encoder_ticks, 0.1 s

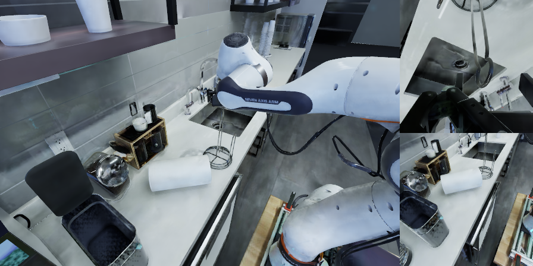R joints -20 -28 0 -129 -21 125 43, 462 -231 351, 28 -40 -87, 82 57 1, 69. Camera 127 423 757, 45 -65 -61, -82 -57 0
1822,1730,2045,578,1814,3471,2539,69

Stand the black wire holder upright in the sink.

1815,1734,2043,565,1801,3489,2545,70
